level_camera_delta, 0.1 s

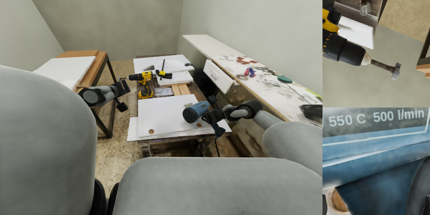R 294 505 395, -28 83 48, 88 2 48, 70. L -229 366 475, 1 53 85, -91 36 -21, 90. Base. Camera 604, 1 73 68, 100 -1 0

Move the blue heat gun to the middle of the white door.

R472495508500497498458 L500500500500500500500 B500500500
